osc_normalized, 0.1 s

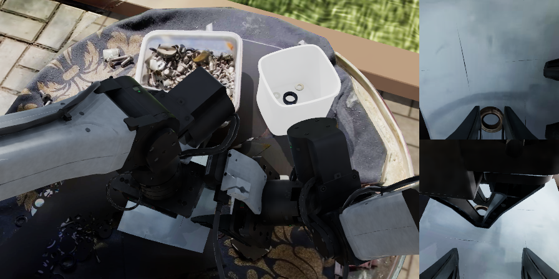R 320 -15 17, 14 88 -45, 99 -11 10, 49. L 321 36 19, 15 -1 -99, -30 -95 -3, 19. Camera 14 -54 699, 51 5 -86, 8 -100 -1

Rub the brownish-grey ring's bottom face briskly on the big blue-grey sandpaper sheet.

[0.000, 0.000, 0.000, -0.005, 0.001, 0.000, -0.02, 0.051, 0.073, 0.003, 0.001, 0.000, 0.054, 0.73]
